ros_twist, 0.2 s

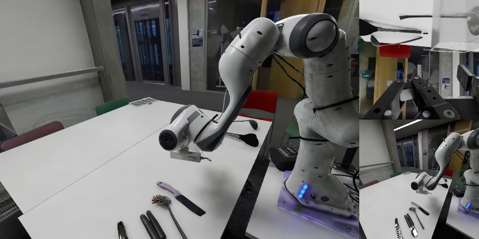R 494 91 223, 24 -88 -42, 96 28 -4, 53. Camera 90 750 657, 54 -73 -41, -81 -58 -5

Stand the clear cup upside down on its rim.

twist: {linear: {x: 0.014, y: -0.071, z: -0.028}, angular: {x: -0.05, y: -0.01, z: -0.13}}
gripper: {position: 0.053}
